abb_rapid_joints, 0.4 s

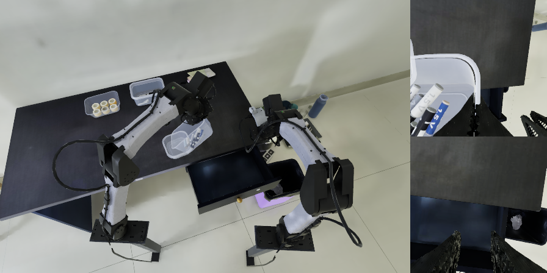R joints 11 95 75 -49 -9 -13, 367 -210 136, 32 22 -92, 44 -90 -6, 31. L joints -39 119 124 -66 -4 -65, 400 3 223, 42 -25 -87, 36 -84 41, 1. Camera -122 -30 900, 53 3 -85, 4 -100 -1
T_ROB_R: MoveAbsJ [11.2,94.5,75.2,-49.3,-8.9,-13.2], vmax, fine, tool0;
T_ROB_R: g_MoveTo 31.2;
T_ROB_L: MoveAbsJ [-39.2,118.8,123.7,-65.8,-4.2,-65.5], vmax, fine, tool0;
T_ROB_L: g_MoveTo 1.5;

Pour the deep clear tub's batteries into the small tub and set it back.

T_ROB_R: MoveAbsJ [11.2,94.6,75.2,-49.3,-8.9,-13.2], vmax, fine, tool0;
T_ROB_R: g_MoveTo 32.1;
T_ROB_L: MoveAbsJ [-39.5,124.4,130.9,-68.8,1.2,-68.1], vmax, fine, tool0;
T_ROB_L: g_MoveTo 0.0;
